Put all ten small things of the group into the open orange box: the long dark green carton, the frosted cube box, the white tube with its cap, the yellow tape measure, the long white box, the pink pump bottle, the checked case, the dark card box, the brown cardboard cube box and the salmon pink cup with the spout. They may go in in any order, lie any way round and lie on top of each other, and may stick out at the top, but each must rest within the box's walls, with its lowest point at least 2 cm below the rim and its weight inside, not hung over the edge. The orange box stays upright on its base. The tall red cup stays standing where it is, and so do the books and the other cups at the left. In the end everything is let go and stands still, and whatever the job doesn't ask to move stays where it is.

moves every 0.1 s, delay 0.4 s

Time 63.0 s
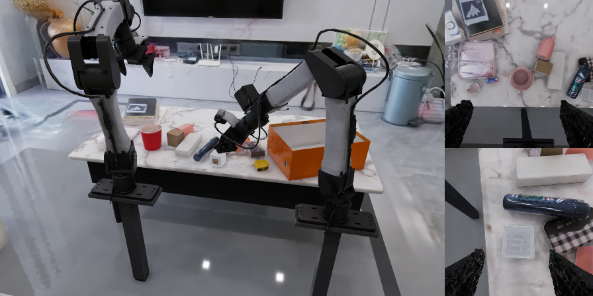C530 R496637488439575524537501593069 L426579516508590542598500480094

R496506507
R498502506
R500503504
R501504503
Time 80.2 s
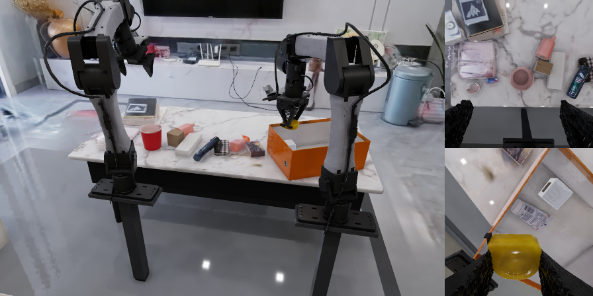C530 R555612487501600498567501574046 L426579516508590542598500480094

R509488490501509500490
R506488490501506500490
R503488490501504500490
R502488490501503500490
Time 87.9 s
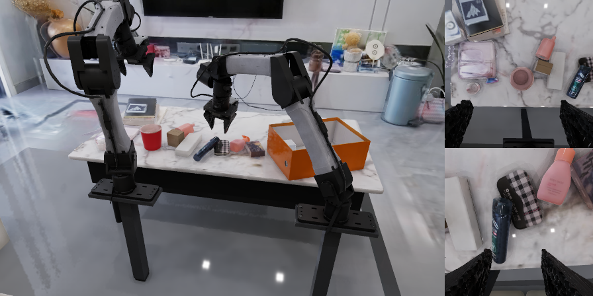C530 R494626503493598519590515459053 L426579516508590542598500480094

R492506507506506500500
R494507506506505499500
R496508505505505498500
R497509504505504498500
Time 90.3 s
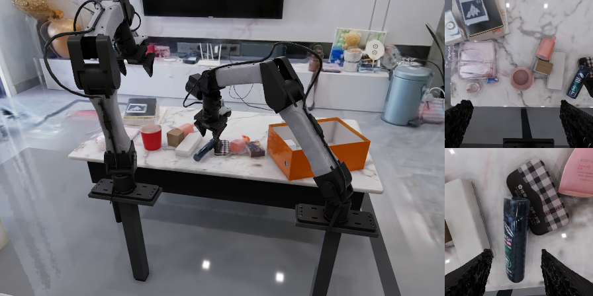C530 R486634505493596528585520451060 L426579516508590542598500480094

R489530493
R494518498
R497509500
R501505500
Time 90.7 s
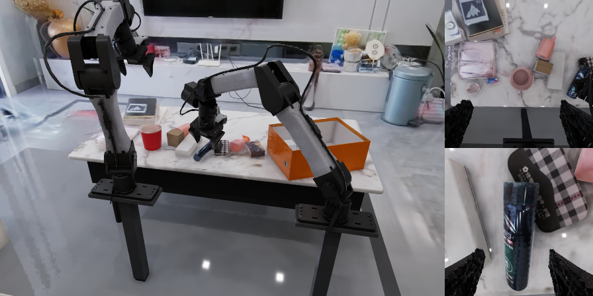C530 R482644502493596527586519452068 L426579516508590542598500480094

R502505499
R503505498
R503505498
R503505498499500498460
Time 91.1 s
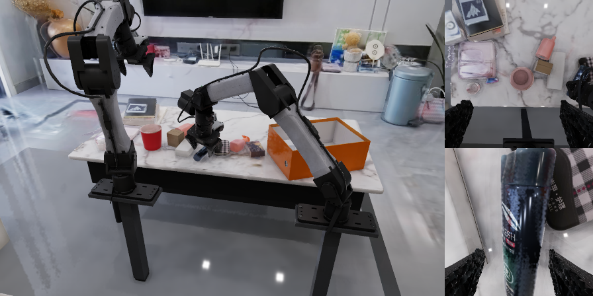C530 R479647501492596528585521452068 L426579516508590542598500480094

R502503498499500499460
R502503498499500499462
R502503498499500499479
R502502498499500499480
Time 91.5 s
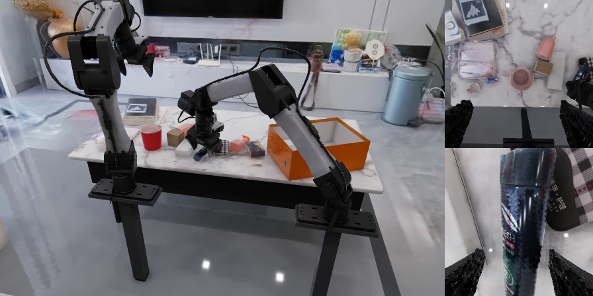C530 R480647501493596528585521452050 L426579516508590542598500480094

R502502498499500499481
R502503498499500499481
R504484499
R506466499
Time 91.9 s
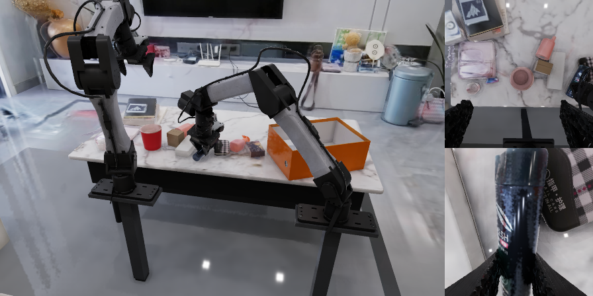C530 R480647501493596528585521452031 L426579516508590542598500480094

R521451499499497498490
R534436500500495498490
R545428501501493498490
R537431504503494501490
R542433504503493501490
R547440500501491499490
R556442496500489497490
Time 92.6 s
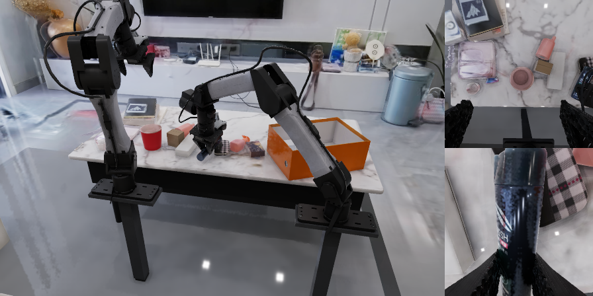C530 R487642499499597524588512453030 L426579516508590542598500480094

R562438497500488497490
R563435497500486497490
R555442495500485497490
R548452492499484497490
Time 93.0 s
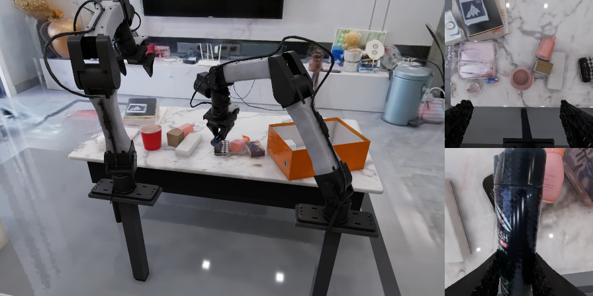C530 R501629501501597523590509457031 L426579516508590542598500480094

R543462491498484497490
R542467490498484497490
R543469491499485497490
R544470492499485497490
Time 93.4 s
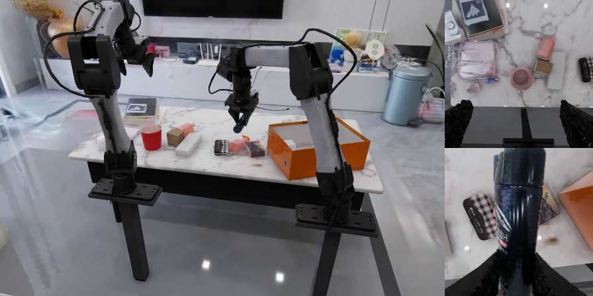C530 R519617503505597522594504465031 L426579516508590542598500480094

R543471493500485498490
R544473493500485498490
R544476493500485497490
R543476493500484497490
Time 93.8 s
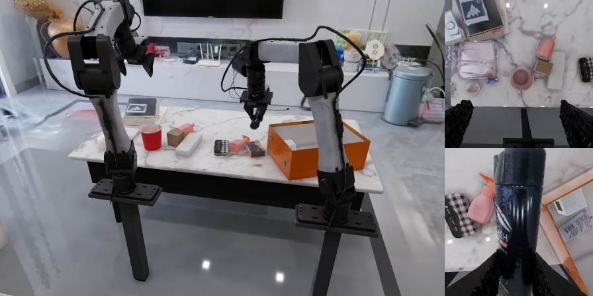C530 R532614502509598518597495476031 L426579516508590542598500480094

R529476494502487499490
R527477494502488499490
R525477495503489499490
R527477495503490499490
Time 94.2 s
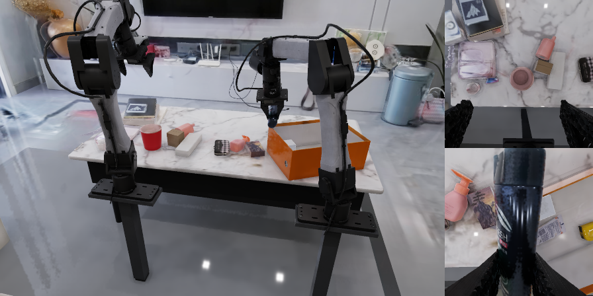C530 R545614502512598514599489487031 L426579516508590542598500480094

R522477496504493499490
R518476496504493500490
R516477496504493500490
R517477495504494500490
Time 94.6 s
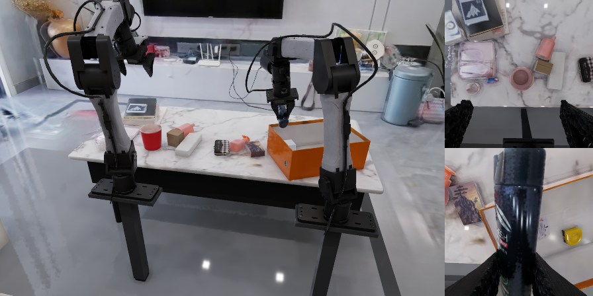C530 R553614502514598512599487496031 L426579516508590542598500480094

R517477495504495500490
R515477495505495500490
R514477495505496500490
R515477495505496500490
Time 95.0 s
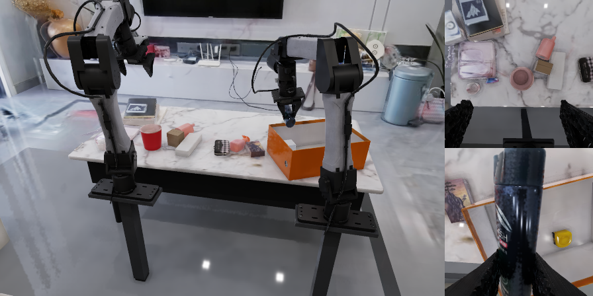C530 R557613502515598511599485501031 L426579516508590542598500480094

R513477496505497500490
R510477496505497500490
R507478496505498500490
R506478496506498501490
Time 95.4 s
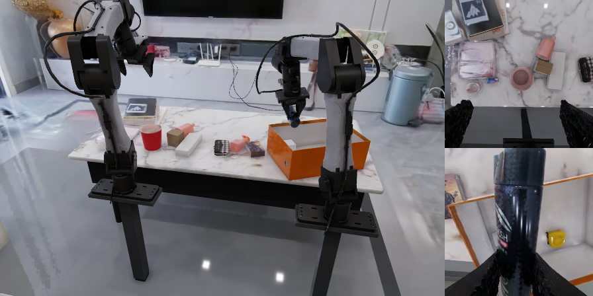C530 R560613502515598511599484504031 L426579516508590542598500480094

R505478496506499501490
R505477496506499501490
R504479497505499501490
R503486498503499501490
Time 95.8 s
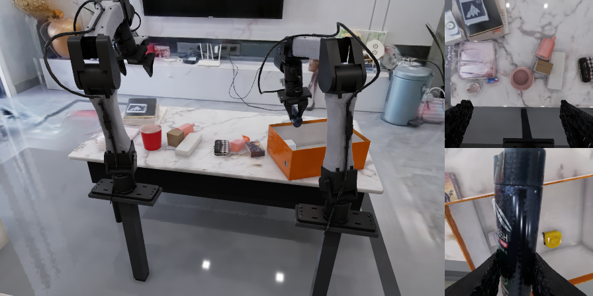C530 R561613502516598511598484505031 L426579516508590542598500480094

R502493501
R500496503
R499497504
R498497504
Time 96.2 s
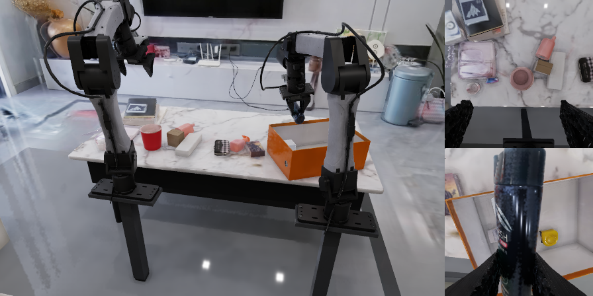C530 R563608500515598514599484506030 L426579516508590542598500480094

R498498503
R498500502
R499501501
R499502501
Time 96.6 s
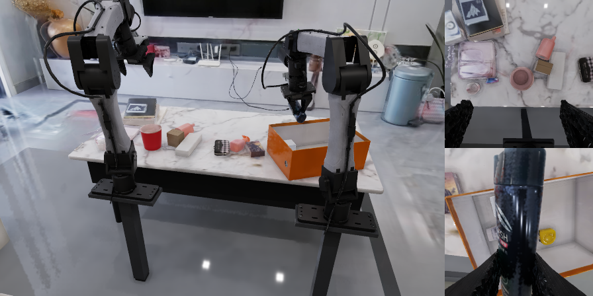C530 R563608500515598515599484506030 L426579516508590542598500480094

R499502501
R499501501
R499502501
R499501501
hold
R499501501
hold
R512506498500499499490
R526511495499498498490
R537516491498496497490
R541515490498494497490
R539511491500491497490
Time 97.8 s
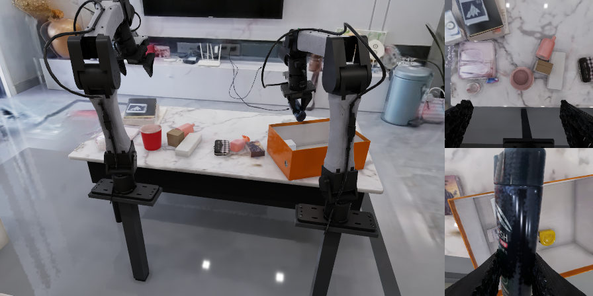C530 R563607501515598516599484506030 L426579516508590542598500480094

R538510493501490497490
R537513494501489497490
R537516495500489496490
R535521498500489496490
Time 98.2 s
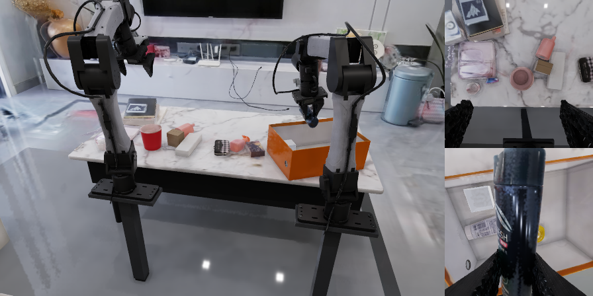C530 R577613498517598510598482508030 L426579516508590542598500480094

R533524500501489496490
R530528504501490496490
R527531507501490496490
R522536511501492496490
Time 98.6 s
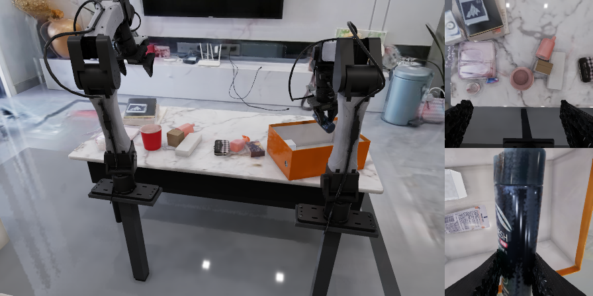C530 R589618495519598509597480515030 L426579516508590542598500480094

R520543513501494497490
R517550512500495498490
R516551512500497498490
R511545510
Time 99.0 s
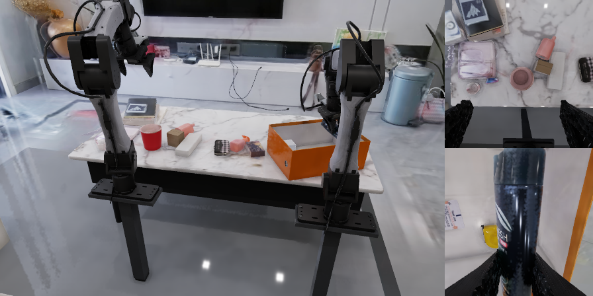C530 R598625496521597511595478521030 L426579516508590542598500480094

R507540508
R504528505
R503518502
R502512500
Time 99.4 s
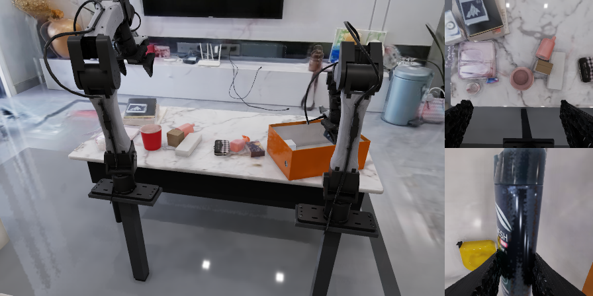C530 R603639499521597509594477524030 L426579516508590542598500480094

R501511498
R501512495499499500518
R500512495498499500518
R500510495498500500514
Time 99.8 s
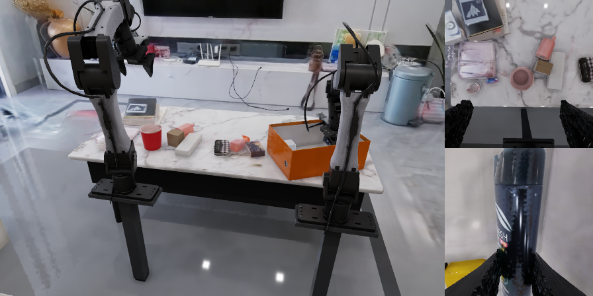C530 R604643501522597512594476524030 L426579516508590542598500480094

R500507496
R500505496
R499504496
R498483497
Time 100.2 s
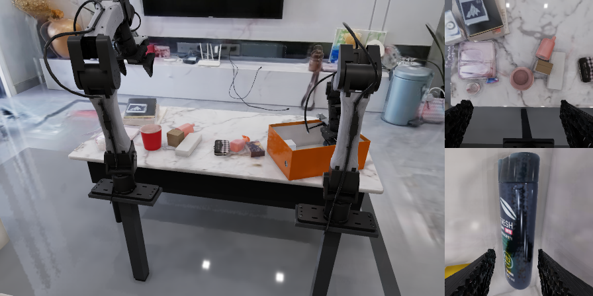C530 R604644501522597513594475525047 L426579516508590542598500480094

R498462497
R489440499500501501500
R481422502503502500500
R468415500505503500500
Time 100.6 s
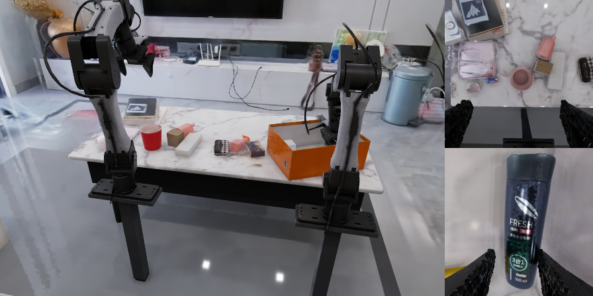C530 R604645501523597512594475525047 L426579516508590542598500480094

R472436495503503500500
R467441490502505501500
R461450487502508501500
R450446491505510501500
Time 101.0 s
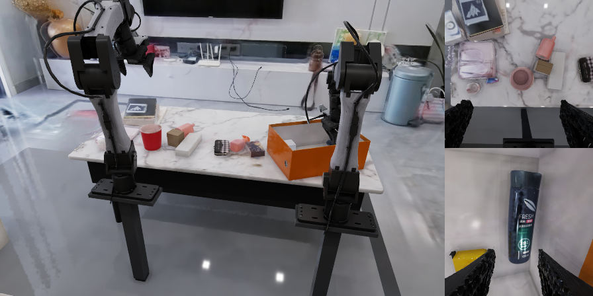C530 R601629503522597514594475524047 L426579516508590542598500480094

R445454494507511501500
R451462493508512502500
R459472491508514502540
R462476493509514501540
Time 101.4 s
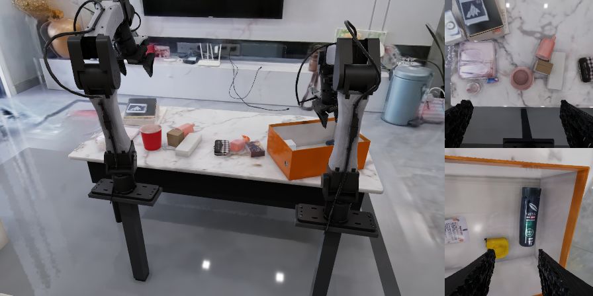C530 R588617504521597515594476522047 L426579516508590542598500480094

R460477496511514501525
R459477499512513502506
R459479500512514502500
R460481501512514503500
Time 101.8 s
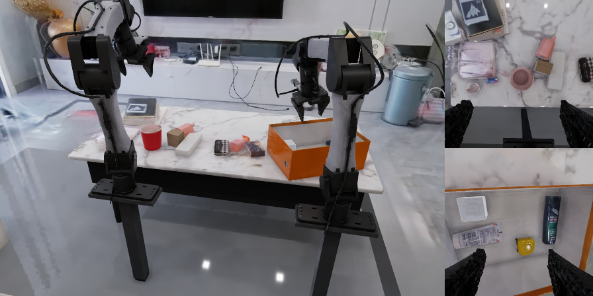C530 R572613503520596517596477516086 L426579516508590542598500480094

R460485502512514503500
R460489503511514502500
R459493505511514502500
R458495505511513503500
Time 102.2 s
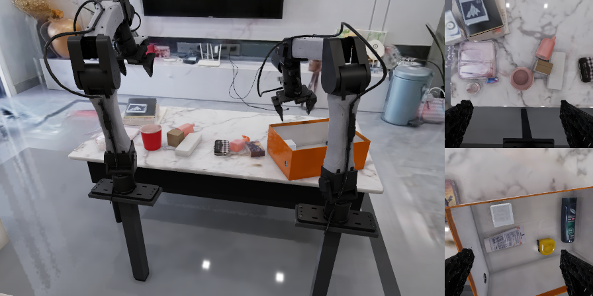C530 R558611503520595523597478506091 L426579516508590542598500480094

R459495505511513503500
R458494507513513504500
R457495509514513505500
R457497508513513505500
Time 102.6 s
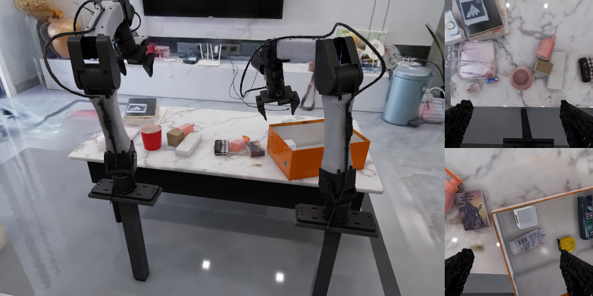C530 R544612502520594527598480498091 L426579516508590542598500480094

R457497509513513505500
R456498509513513505500
R456498508513512505500
R456498507513512505500
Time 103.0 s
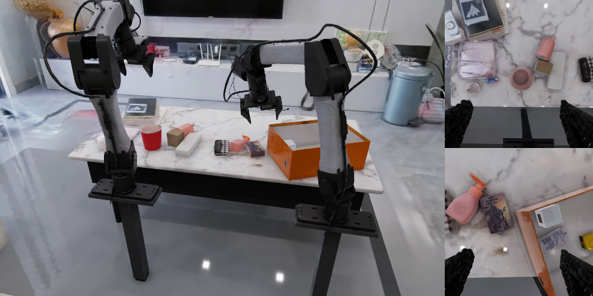C530 R531616501520593531598482489091 L426579516508590542598500480094

R456497507513511505500
R456498507513511505500
R458499507512511505500
R459502506511510505500
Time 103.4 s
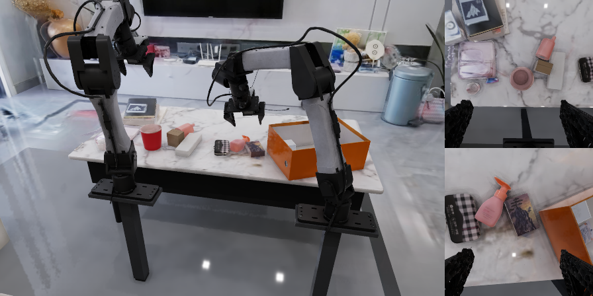C530 R517620502520591536597486480091 L426579516508590542598500480094

R473498505509509504500
R479502506509508503500
R483504508509507503500
R482507509509506503500
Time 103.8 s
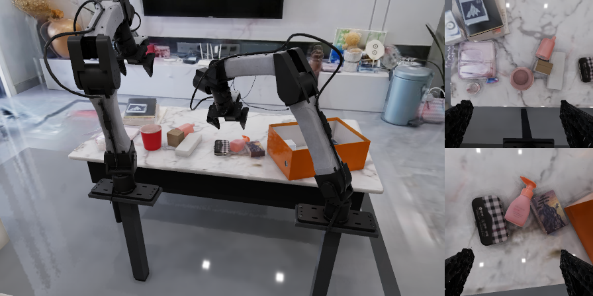C530 R503623503519589541596492473091 L426579516508590542598500480094

R484504507507505503500
R488502507507504503500
R491500507507503503500
R493500507507502502500
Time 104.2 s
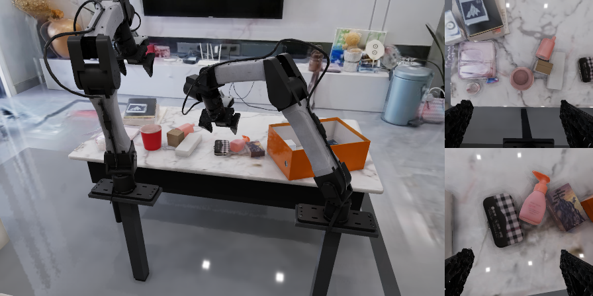C530 R498629503521588543594494467091 L426579516508590542598500480094

R496503506505502501500
R498505504504502500500
R499506503504502500500
R500508503503502499500
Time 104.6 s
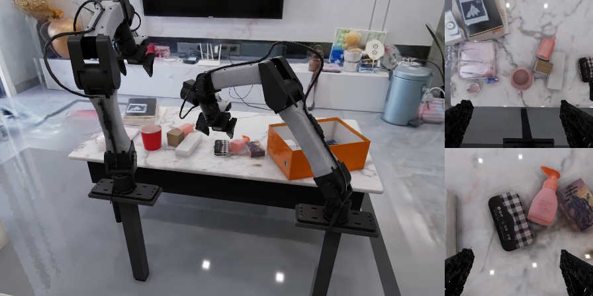C530 R495631505519587546594498466091 L426579516508590542598500480094

R500508503503503499500
R499504503503502499500
R500501502503502499500
R501500501503502499500
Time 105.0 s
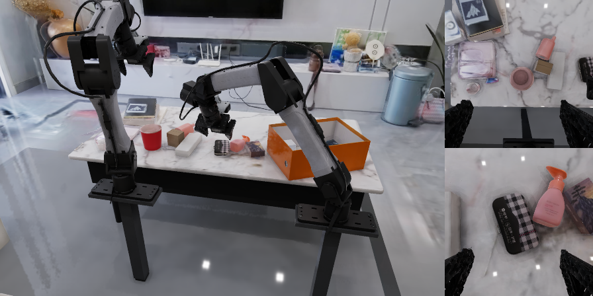C530 R495634505518587546594499466091 L426579516508590542598500480094

R501499501503502498500
R502499500503502498500
R501498501503502498500
R502499501502502499500
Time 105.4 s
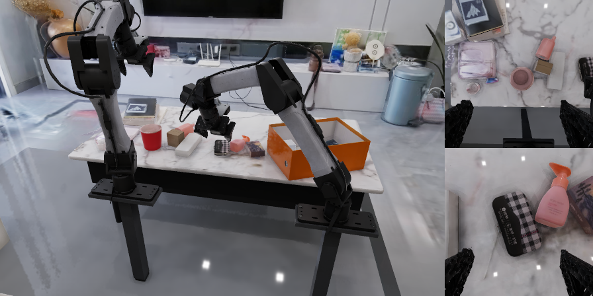C530 R494635506517587547594500465091 L426579516508590542598500480094

R501499500
hold
hold
R499500499
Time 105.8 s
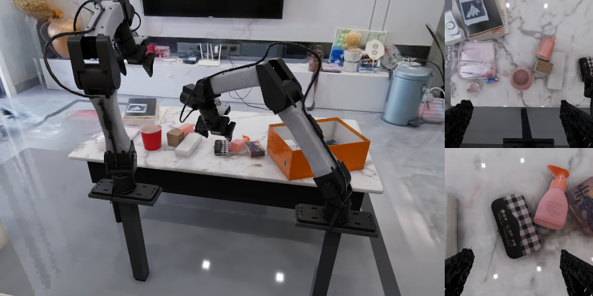C530 R495635507519586548593500464091 L426579516508590542598500480094

R498500499
hold
hold
hold
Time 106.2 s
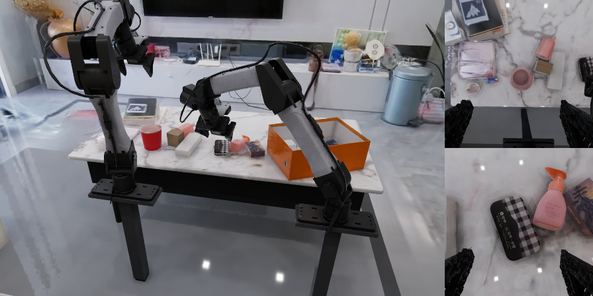C530 R495635506519585549593500463091 L426579516508590542598500480094

hold
R501511502
R502522505
R504533506
R505538508
R503533509
R502526510
R501514510
R502507509
R503503507
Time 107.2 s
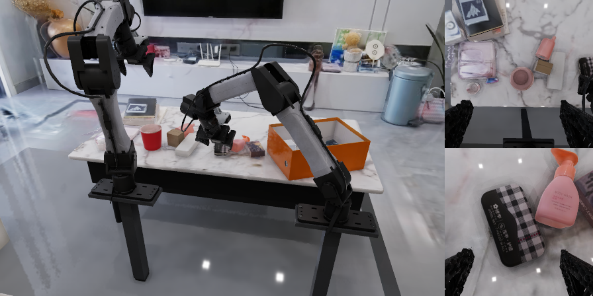C530 R495646506521585548593498463091 L426579516508590542598500480094

R504502505
R505503504
R506503503
R505503502499500499460
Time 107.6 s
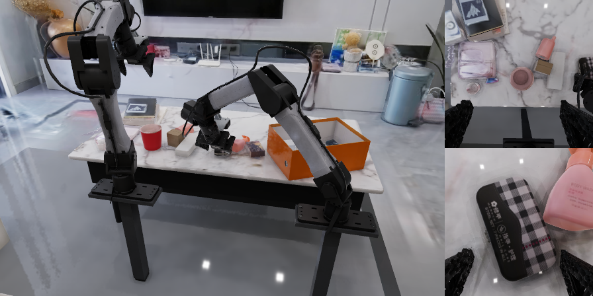C530 R495649508519585549593500463091 L426579516508590542598500480094

R503502501499500499460
R500500499499499500465
R499500499499499500474
R499500499499499500474
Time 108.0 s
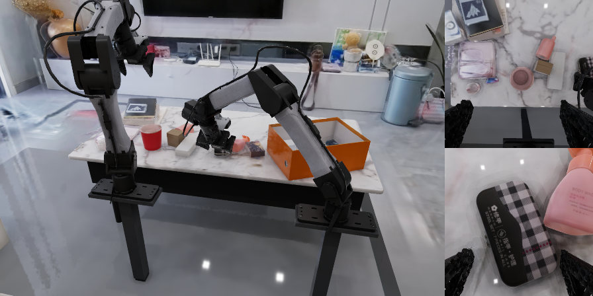C530 R496649509520585549593500463072 L426579516508590542598500480094

R499500499499499500474
R501480499
R504460498
R517442496499497501490
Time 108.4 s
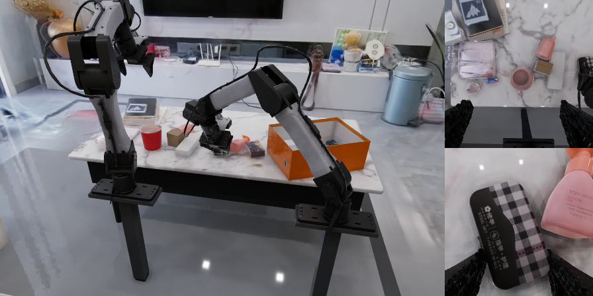C530 R496649509520585549593499463063 L426579516508590542598500480094

R530424494499495502490
R526429497501496503490
R534427496502495503490
R540434491501493502490
R551437485498490501490
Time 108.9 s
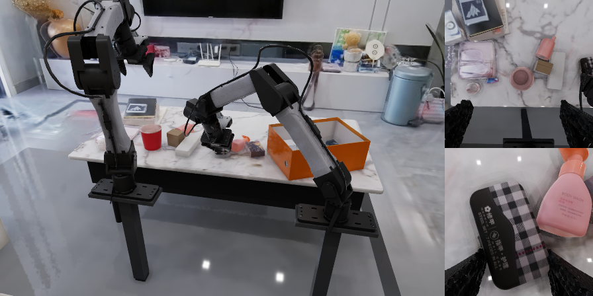C530 R500644508520587545594495467063 L426579516508590542598500480094

R555431486499489502490
R549437488500489503490
R542448488500488502490
R538464485499486501490
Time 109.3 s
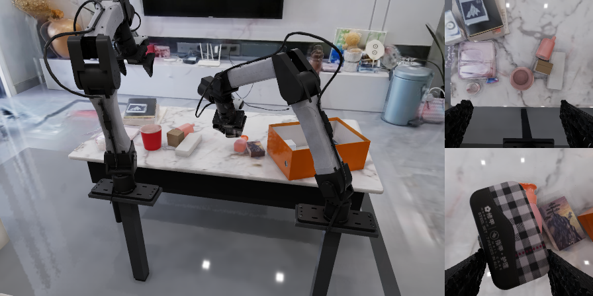C530 R512627507517588545596496472063 L426579516508590542598500480094

R537473485498485501490
R539477485499485502490
R539475488501485504490
R537477489502484504490
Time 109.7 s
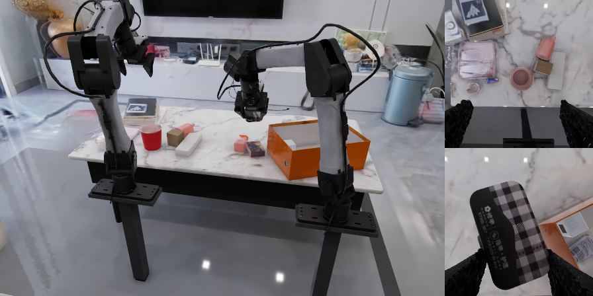C530 R528613505512588545598496481063 L426579516508590542598500480094

R535479491503484505490
R533481492504483505490
R531482494505483506490
R530481495507483506490
